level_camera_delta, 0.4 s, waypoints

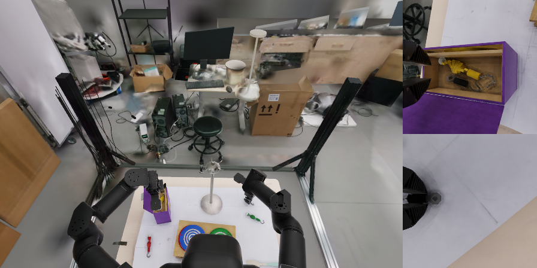R 296 1240 631, 1 100 1, 66 -1 75, 13. L -250 1066 606, -6 94 33, -98 0 -18, 18. Camera 1256, 0 71 71, 100 1 0

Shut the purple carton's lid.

R499497498499500500487 L500490500500500500501
